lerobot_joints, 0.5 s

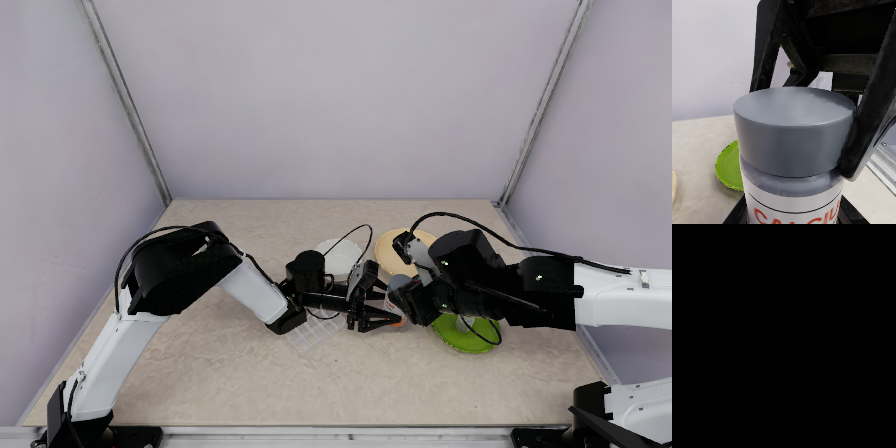R joints 61 69 44 -19 17 15, 215 -124 174, 60 47 -64, -62 79 1, 51. L joints -54 134 66 67 45 1, 221 -116 118, -17 -98 -1, -98 17 -2, 51. Camera -175 0 653, 77 0 -63, 0 -100 0
{"right_j1.pos": 61.4, "right_j2.pos": 68.9, "right_j3.pos": 44.1, "right_j4.pos": -18.8, "right_j5.pos": 17.4, "right_j6.pos": 15.2, "right_grip.pos": 56, "left_j1.pos": -54.2, "left_j2.pos": 134.0, "left_j3.pos": 66.4, "left_j4.pos": 66.5, "left_j5.pos": 44.6, "left_j6.pos": 1.5, "left_grip.pos": 55}

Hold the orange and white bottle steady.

{"right_j1.pos": 61.5, "right_j2.pos": 69.0, "right_j3.pos": 44.3, "right_j4.pos": -18.9, "right_j5.pos": 17.8, "right_j6.pos": 15.2, "right_grip.pos": 70, "left_j1.pos": -54.2, "left_j2.pos": 134.0, "left_j3.pos": 66.4, "left_j4.pos": 66.6, "left_j5.pos": 44.7, "left_j6.pos": -1.1, "left_grip.pos": 46}
